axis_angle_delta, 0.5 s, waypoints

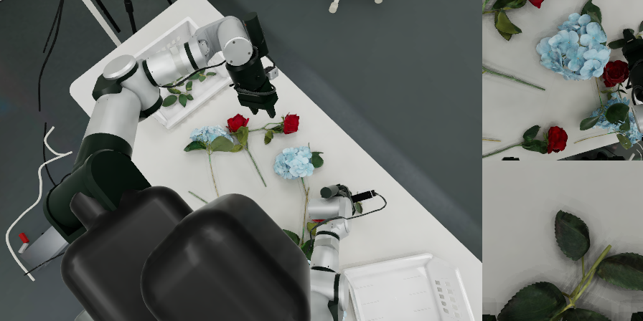R 472 -231 20, 49 -26 -83, -45 -89 1, 82. L 401 183 301, -3 -54 -84, 32 -80 50, 50. Camera 153 20 1056, 13 13 -98, 72 -69 0

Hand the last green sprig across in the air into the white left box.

right position: 0.2 0.2 -0.6; rotation: 0.99 0.01 0.14 0.8; gripper: 8.3
left position: 0.0 0.0 0.0; gripper: 5.0
